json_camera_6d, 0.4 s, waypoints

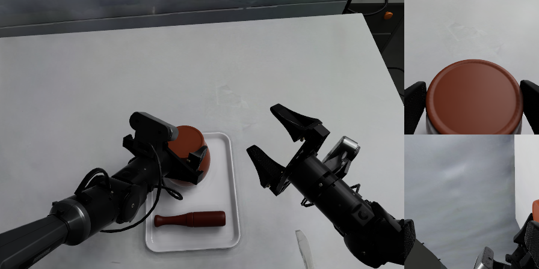R 109 -2 605, -62 -69 39, -26 64 72, 99. L -39 17 704, 49 -36 79, 85 40 -34, 83. Camera 745, 0 -47 -88
{"right": {"position": [0.109, -0.002, 0.605], "rotation": [0.743, -0.348, 0.572, -0.257, 0.640, 0.724], "gripper": 0.099}, "left": {"position": [-0.039, 0.017, 0.704], "rotation": [0.194, -0.841, -0.505, 0.849, 0.402, -0.342], "gripper": 0.083}}

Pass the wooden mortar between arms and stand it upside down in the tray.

{"right": {"position": [0.109, -0.002, 0.605], "rotation": [0.743, -0.350, 0.571, -0.256, 0.639, 0.725], "gripper": 0.100}, "left": {"position": [-0.031, 0.015, 0.707], "rotation": [0.243, -0.736, -0.632, 0.805, 0.516, -0.292], "gripper": 0.042}}
